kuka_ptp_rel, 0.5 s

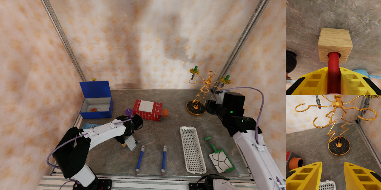R joints -3 64 65 -33 4 9, 352 -331 300, 84 -11 -53, -18 -98 -9, 33. L joints -36 95 61 -57 -21 89, 251 174 77, 23 29 -93, -78 63 0, 15. Camera -86 24 823, 69 3 -72, 4 -100 -1

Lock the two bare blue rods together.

R: PTP_REL {A1 9.18, A2 -1.62, A3 -1.88, A4 -8.19, A5 3.00, A6 7.77}
R: GRIP(38.3)
L: GRIP(0.0)
